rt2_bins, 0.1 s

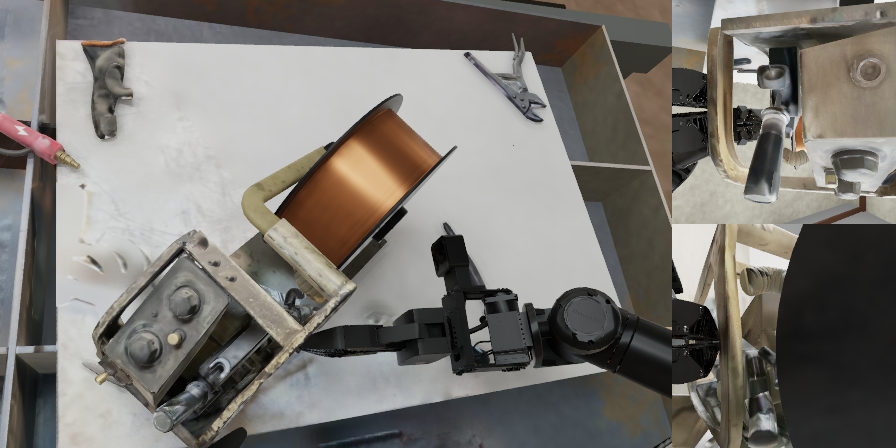R 293 39 185, 0 100 -6, 0 -6 -100, 0. L 197 123 168, 62 -78 -5, 3 -4 100, 0. Camera 166 195 850, 37 -27 -89, -9 -96 26

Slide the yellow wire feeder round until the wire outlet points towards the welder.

0 130 129 128 128 128 125 255 130 131 128 128 127 126 255
